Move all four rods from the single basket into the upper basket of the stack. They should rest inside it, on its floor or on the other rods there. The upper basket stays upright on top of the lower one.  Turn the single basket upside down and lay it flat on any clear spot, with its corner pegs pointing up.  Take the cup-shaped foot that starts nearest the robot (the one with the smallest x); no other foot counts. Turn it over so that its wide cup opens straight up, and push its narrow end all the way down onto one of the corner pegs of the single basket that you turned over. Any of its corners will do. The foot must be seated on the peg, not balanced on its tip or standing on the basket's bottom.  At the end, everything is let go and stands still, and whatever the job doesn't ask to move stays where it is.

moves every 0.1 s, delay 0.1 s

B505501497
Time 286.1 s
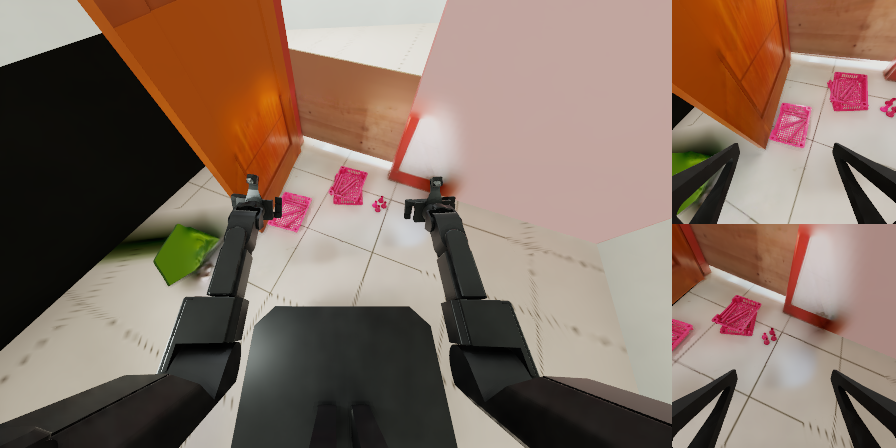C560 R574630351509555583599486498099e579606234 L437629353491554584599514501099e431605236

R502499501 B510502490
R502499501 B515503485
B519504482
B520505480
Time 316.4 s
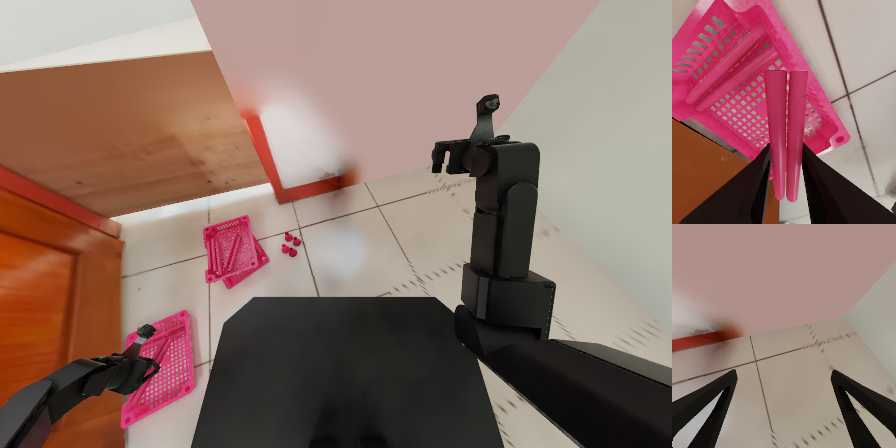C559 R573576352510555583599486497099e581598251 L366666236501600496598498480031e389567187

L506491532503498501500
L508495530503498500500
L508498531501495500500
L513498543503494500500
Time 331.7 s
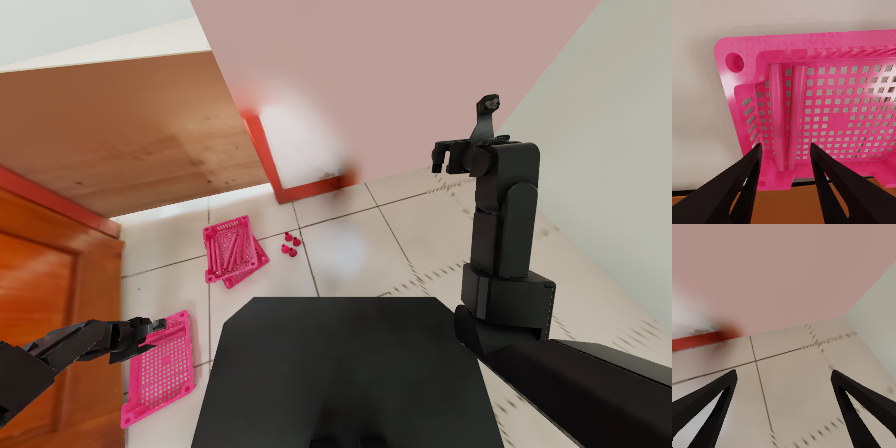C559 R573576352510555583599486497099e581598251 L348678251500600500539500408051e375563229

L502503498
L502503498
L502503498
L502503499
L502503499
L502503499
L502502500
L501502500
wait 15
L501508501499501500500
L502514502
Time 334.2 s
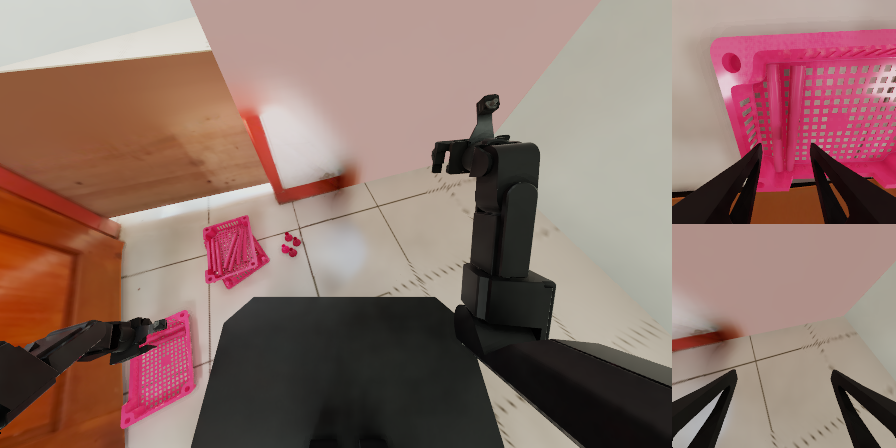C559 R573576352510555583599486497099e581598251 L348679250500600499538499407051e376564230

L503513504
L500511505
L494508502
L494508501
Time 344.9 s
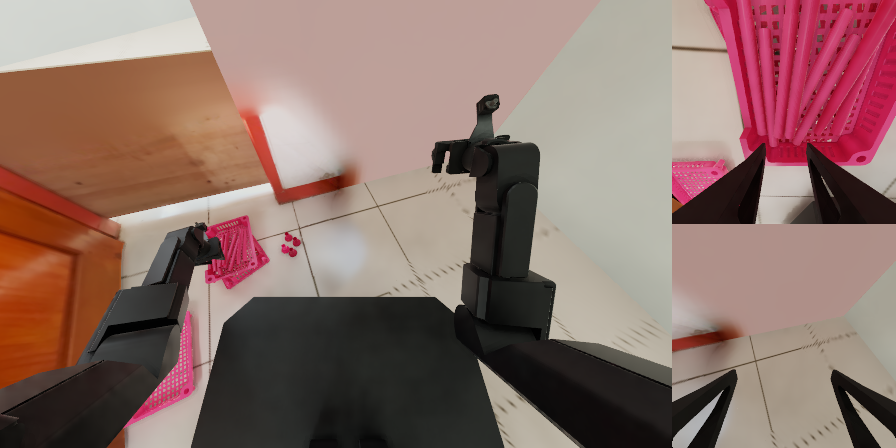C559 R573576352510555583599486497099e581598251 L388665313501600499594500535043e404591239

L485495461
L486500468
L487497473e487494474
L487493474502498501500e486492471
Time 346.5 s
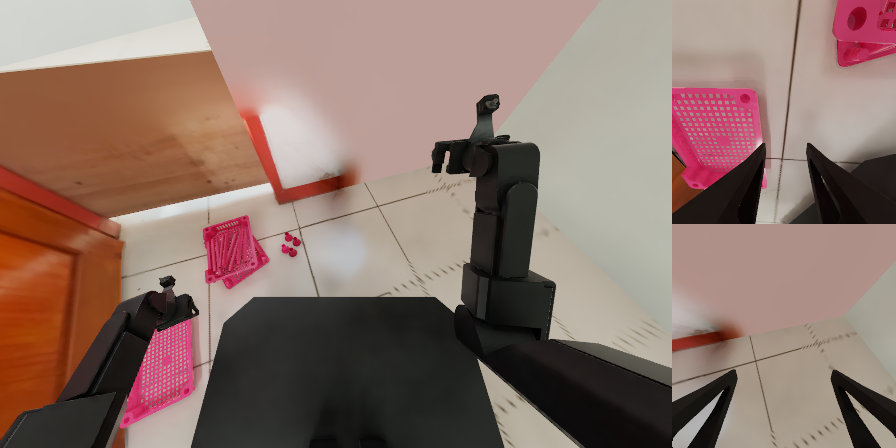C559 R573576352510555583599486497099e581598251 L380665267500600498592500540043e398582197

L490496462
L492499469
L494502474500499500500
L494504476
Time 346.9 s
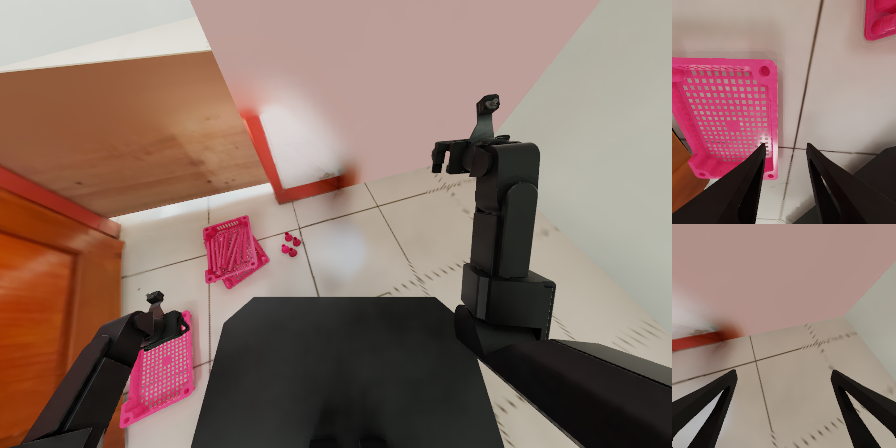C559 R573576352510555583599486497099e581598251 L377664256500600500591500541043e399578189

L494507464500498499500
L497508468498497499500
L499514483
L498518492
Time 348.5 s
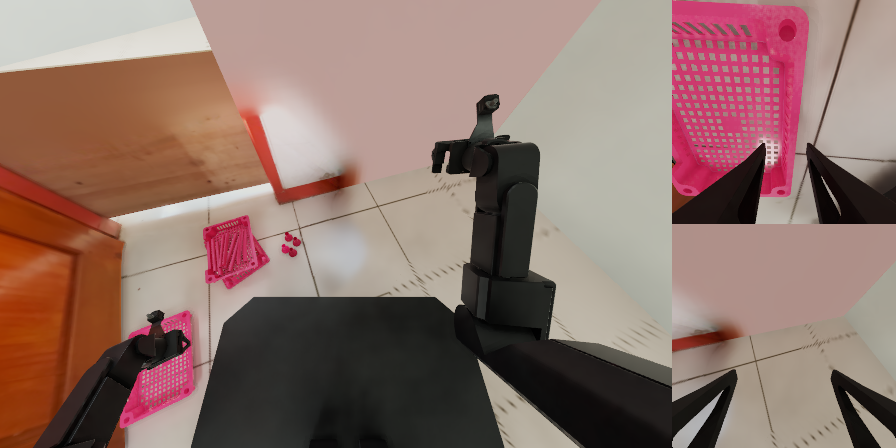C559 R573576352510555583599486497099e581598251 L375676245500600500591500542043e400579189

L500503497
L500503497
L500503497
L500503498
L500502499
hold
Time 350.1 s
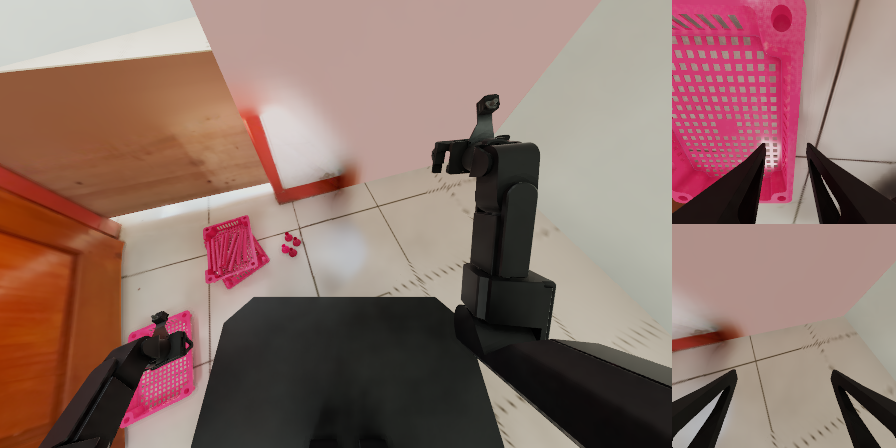C559 R573576352510555583599486497099e581598251 L377679244500600500592500539043e400580190

L501512500
L500512501
L501508501
L501508500
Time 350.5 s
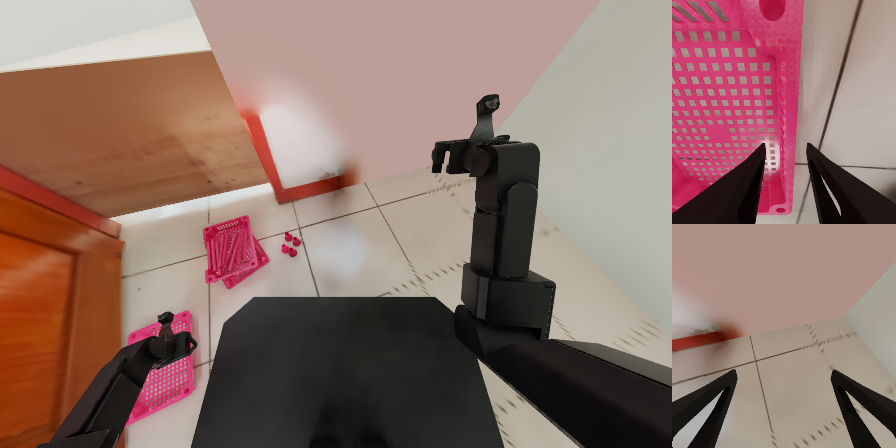C559 R573576352510555583599486497099e581598251 L377683244500600500592500539043e400581192

L501509499
L501511499
L501509500
L501506500
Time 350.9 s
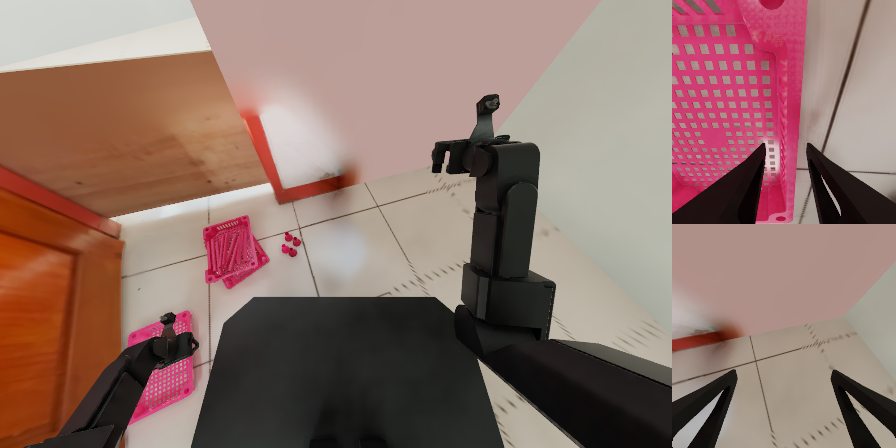C559 R573576352510555583599486497099e581598251 L377685244500600500592500539043e400582193

L500505499
L501504500
L501503500
L501502502
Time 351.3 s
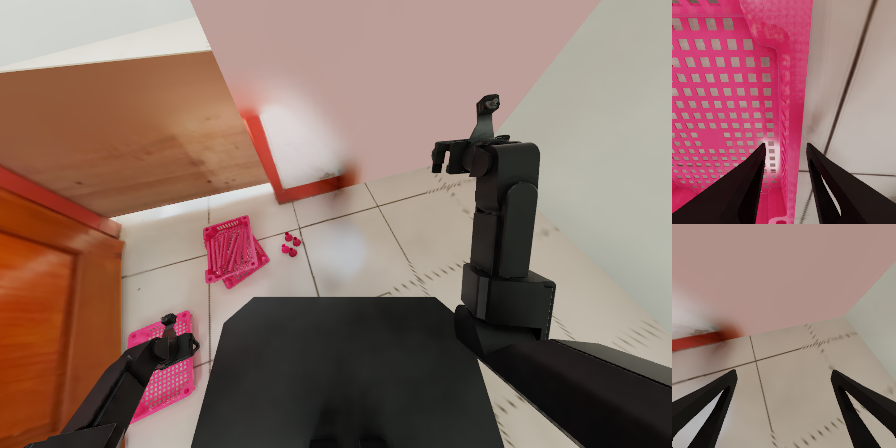C559 R573576352510555583599486497099e581598251 L377686243500600500592500539043e400582194

L501502502
L501502502
L501502502500500500460
L501502502500500499460
L500502501500500499472
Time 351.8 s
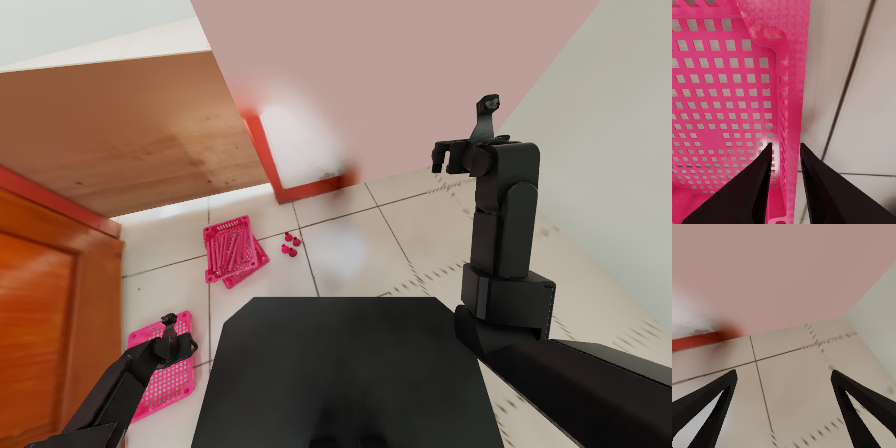C559 R573576352510555583599486497099e581598251 L377686244500600500592500539017e400582194

L499502500500500500485
L499502500500500500485
L500502500500500500485
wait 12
R496502499499497502500 L500487500
R491502498498495504500 L500472500
R491501498498494505500 L500461500
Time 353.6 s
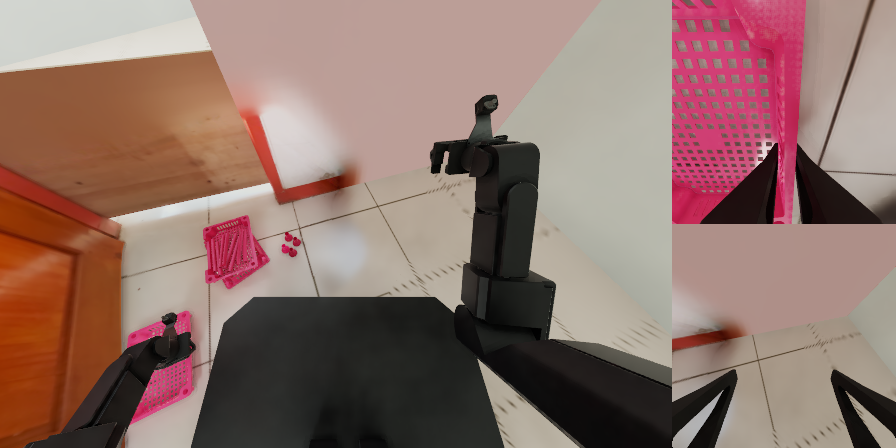C559 R570577352505557582599489501099e581598251 L377682243500600498592500539015e400581192

R496499499500497503500 L498472501502501500486
R498498500500497503492 L499471508502501500488
R494499499499495504492 L500465510502500499489
R493499499499494505495 L500457513503502499490
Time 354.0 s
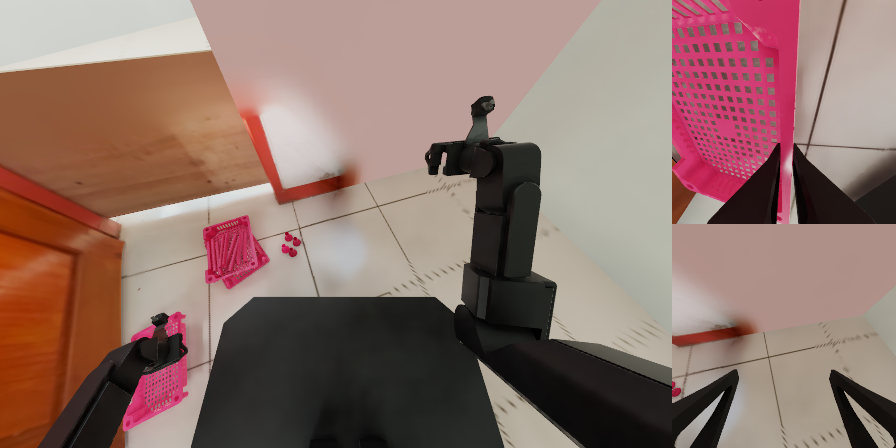C559 R566578351495558581600496509091e581598251 L380672243503600498592498539012e401577185

R498498500500497502500 L496470508502502501490
R500499500500498502500e512497501 L499473517503502500492
R496499499499496504500e514496501 L505471523502502497492
R493500498498493503500 L508465529504503496492
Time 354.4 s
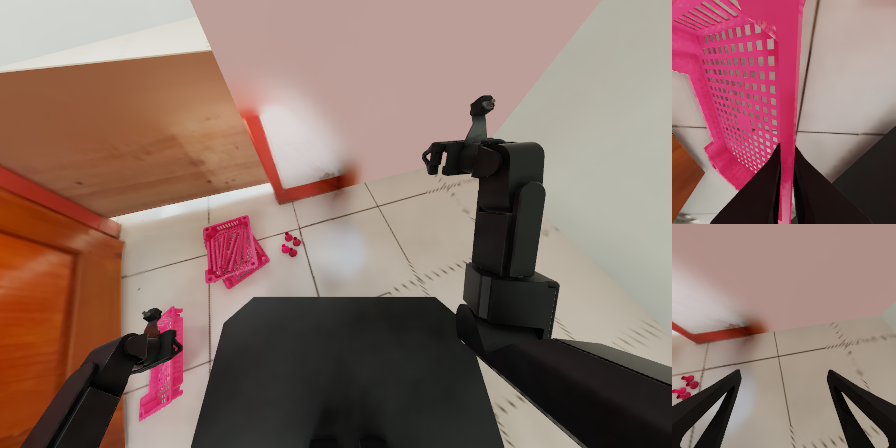C559 R564577351487559580599502515091e582598251 L383663246507600498592495539010e400575182

R494500500499496502500 L500473523504502499492
R495500500499496502491 L501477525504502499492
R492501499499494503491 L508477528502502496492
R492501500498494504495e514495502 L512473538504503495492
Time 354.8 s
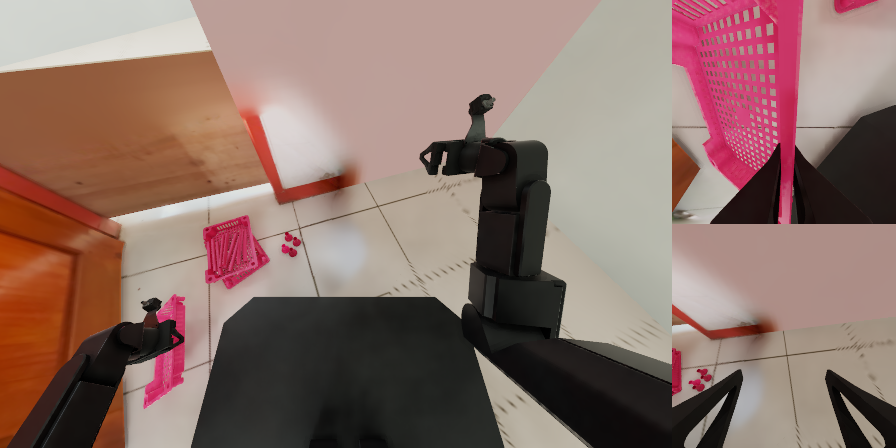C559 R560577350478558578597507522082e585597251 L387655252513599498591489539010e399575184

R497502501498497502500e516494502 L505478532505503498492e482494513
R498503501498496501500 L505479527504503498492e479490513
R493504500498495504500 L509478524501505497492
R492504500498494504500 L514475530503504495492
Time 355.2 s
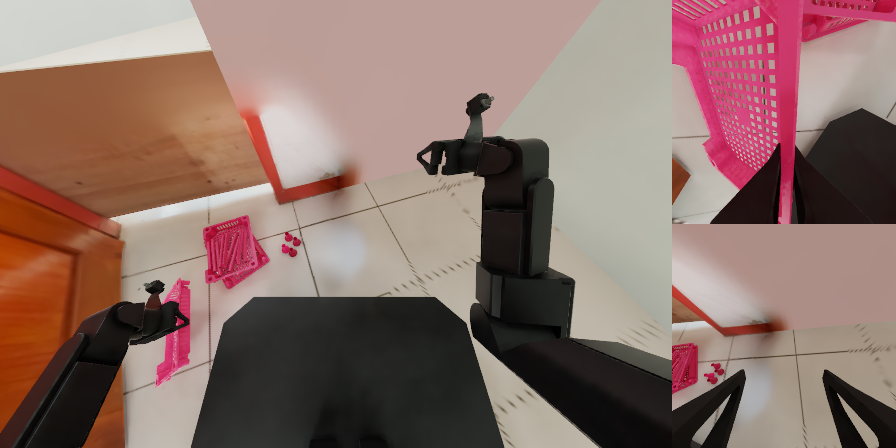C559 R557577349469559575595513528082e588595251 L391648262518598500591483537010e395574189

R495503501499496503500e513495502 L510481527504503497492e482492515
R497503501499497502492e516493502 L508480527503503498492e476488517
R495504499497494502492 L509477524501505497492
R492503500497494504495 L515474531503504495492
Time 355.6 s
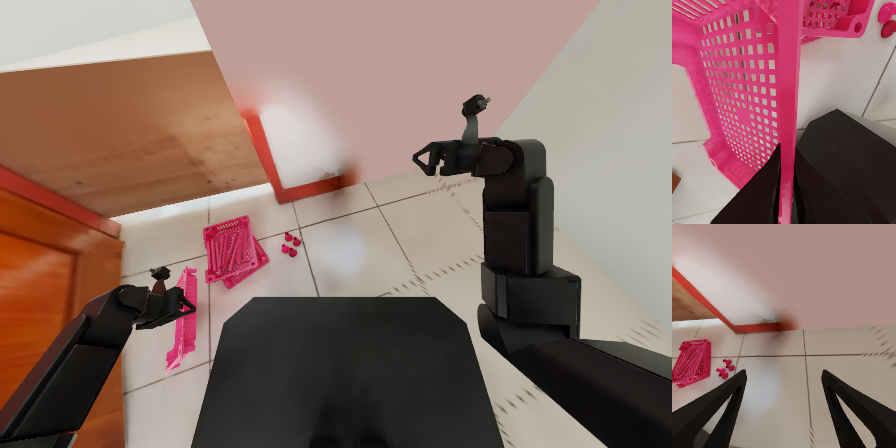C559 R553577348461558571592519535074e591594252 L396642270525597502590476536010e390573195

R495503502498497502500 L511481526504503497492e481490519
R494504501498496503500e512494502 L511482524503503497492e476484521
R491504499498494504500e515493502 L508479521500505498492
R494506499498494502500 L515475530503504495492
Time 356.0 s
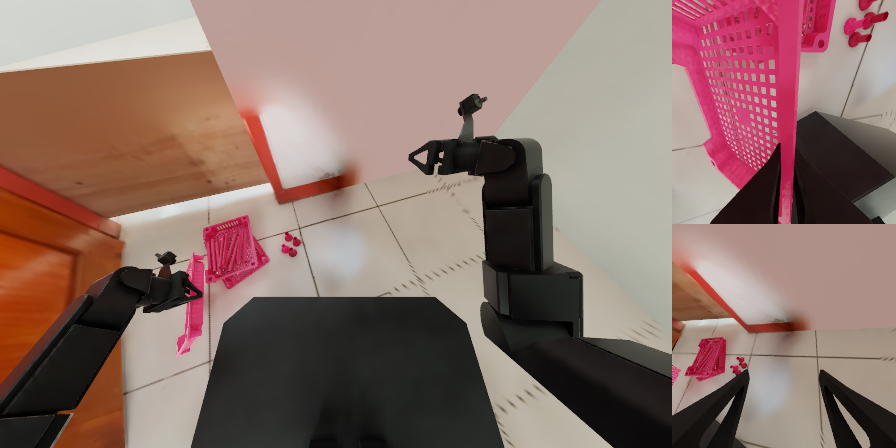C559 R549577348452557567588525541074e593593253 L402637279531595503589470534010e385570202

R497504501498497503500 L512480525504503496492e484489521
R495504501498496503492 L511482521502502496492e480484522
R491503500498494504492e510494505 L509480519500504498492
R491503501498494504495e512493505 L515474531503504495492
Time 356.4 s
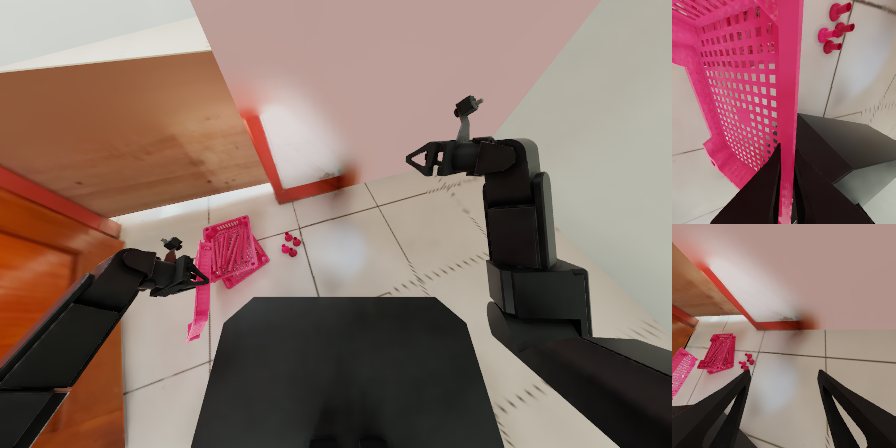C559 R546576347444554563583531547066e595591253 L407631288538592504587463532010e381568210

R497505501498496501500 L513481523503503496492e487489522
R498505501498497502500 L513483519503502496492e485485522
R493504499497495504500 L511481517500504497492
R491504500497494505500e507495505 L517474529503504495492
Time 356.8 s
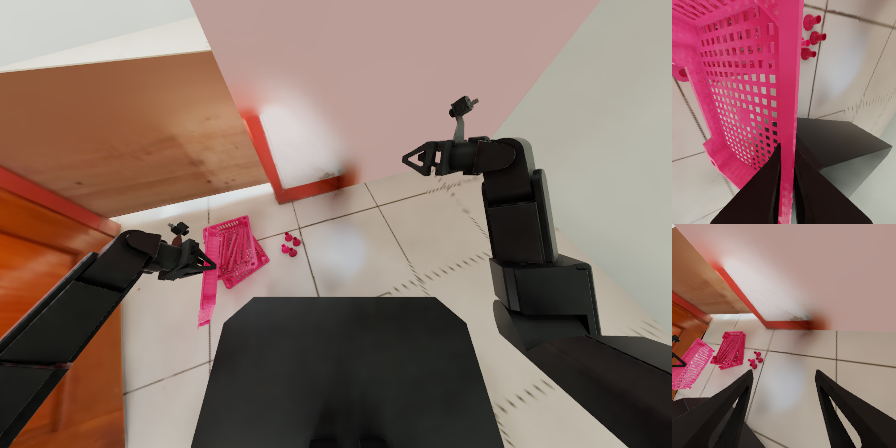C559 R543577346438553558578536551066e597590254 L414625296545589505585456530010e378566219

R494504502498496503500e509494505 L512480523504503496492e490490522
R497506501498496501492 L516484515502502494492e490487519
R495504500498495503492 L515484512499504496492
R492504500498494504495 L520475524503503493492
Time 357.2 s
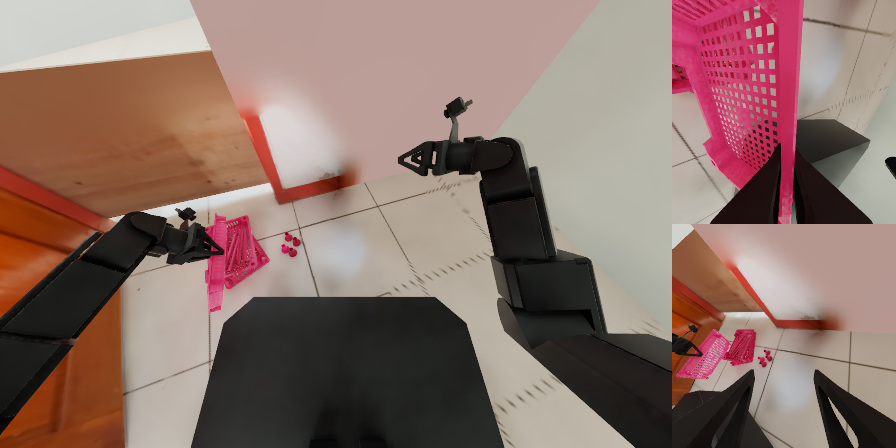C559 R540577346431550552572541556057e599588255 L421619303552585505581449527010e376565227

R495504501498496503500 L514481519504502495492
R494505501497496503500 L521486512502502493492e496493515
R491504499497495504500e505496506 L527484511501502491492e495493518
R489504500498494505500e505495507 L524479516503504494492
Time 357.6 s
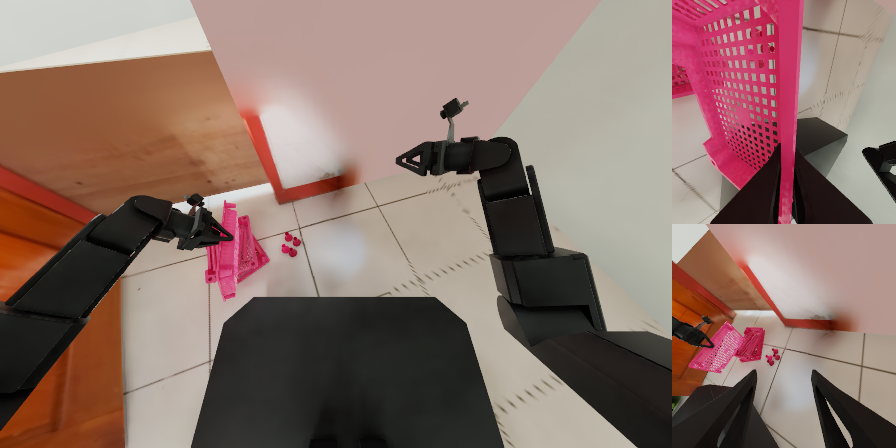C559 R536577345425547546565547560057e599588257 L430613310562579505576439524010e377565233

R494505500498496502500 L512482513504502496492
R498506502497497502491 L520484509503502493492
R495504500498495503491 L531483506502503489492e502502513
R492504500498494504495 L538479510503504487492e504503517
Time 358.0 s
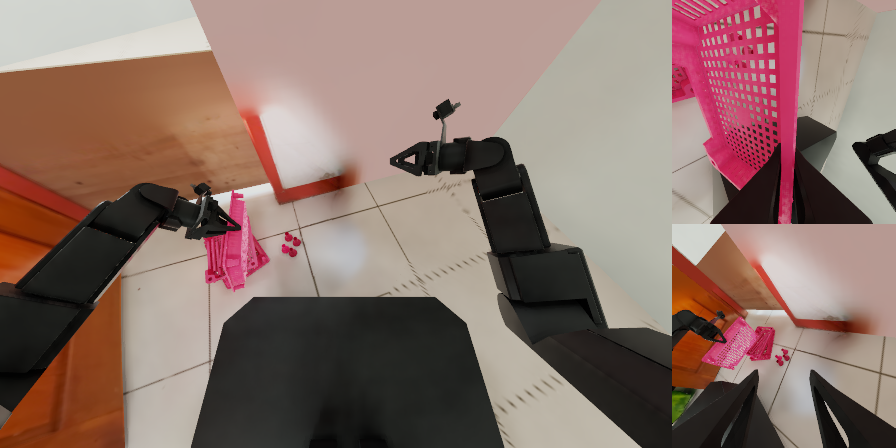C559 R533577345419544540558550564048e599587258 L437606315570571508569431522010e378566239

R494505501498496503500 L522485506503504494492
R494505501497496503500e503496506 L523487504502503493492
R490503500497495505500e503496507 L532485502502503490492
R489504500498494504500 L541479504504504486492
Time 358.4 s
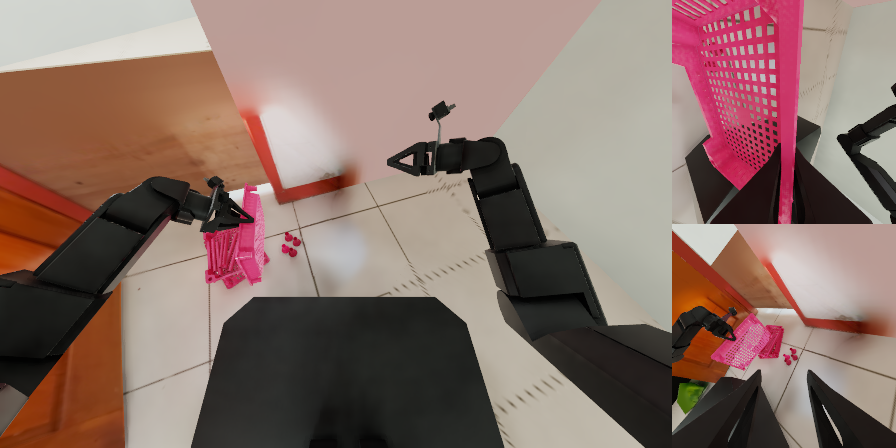C559 R529577344414540532550555566048e599586260 L447601318576564506563424518010e380567243

R497505501498497502500 L528484502504503491492e505505508
R496505501498496503492 L525487500503502492492e503504506
R491504499497494504492 L527485497503504491492
R490505501497494505495 L535483496503504488492
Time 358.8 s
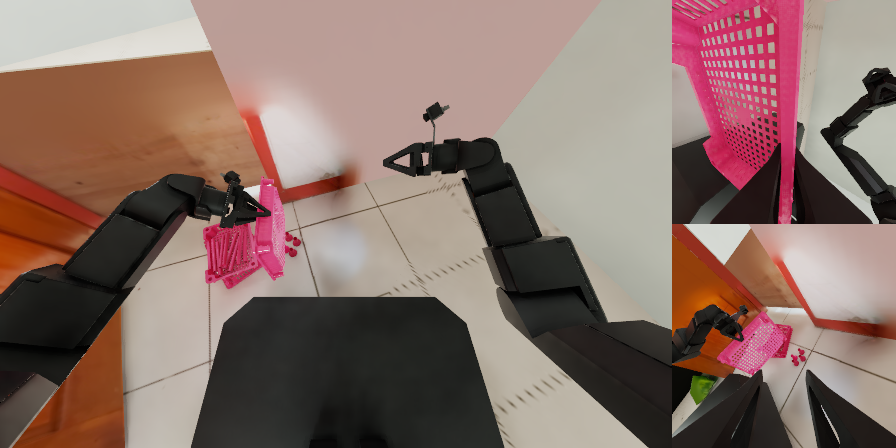C559 R528577343411536526544558568040e599585262 L457596319584554506553416514010e384572246

R491503501498496504500 L529487497503503490492
R489504501497496504500e500497508 L528486496503503491492
R488503499497494505500e501495510 L529485495503503490492
R489505500498494504500 L540482493503504486492
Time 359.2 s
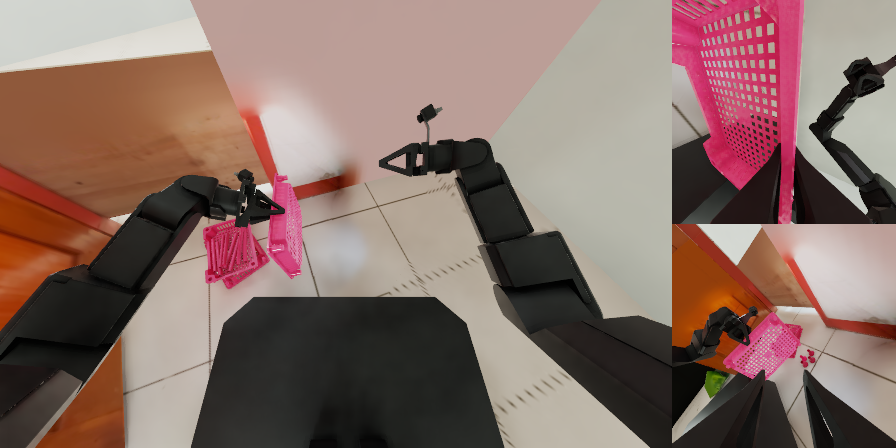C559 R523577342406530518534563570040e598585264 L469593318590543505542410510010e389577247

R496505502498497502500 L529486494503503490492
R494505501497496503492 L526488494503503491492
R489502499498494505492 L528488494503503490492
R487503501498494505495e497497511 L537486492502504487492
